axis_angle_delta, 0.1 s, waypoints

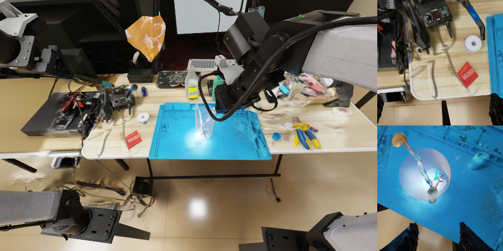R 304 -86 198, 35 29 -89, 48 -87 -9, 38. L 279 358 317, 49 2 -87, 2 -100 -1, 94. Camera -23 -31 511, 62 10 -78, 10 -99 -5

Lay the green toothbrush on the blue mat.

right position: 0.4 1.1 0.2; rotation: 0.38 -0.66 0.65 1.5; gripper: 3.8
